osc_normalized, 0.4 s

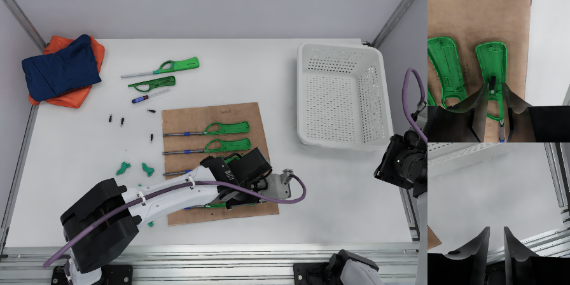R 226 -400 185, 45 -20 -87, -40 -92 1, 20. L 199 -68 38, 1 -41 -91, -100 -3 1, 12. Camera 10 10 870, 39 -2 -92, -1 -100 1

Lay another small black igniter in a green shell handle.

[0.000, 0.000, 0.000, 0.000, 0.000, 0.000, 0.59, 0.097, 0.138, 0.107, 0.028, 0.017, 0.192, 0.77]
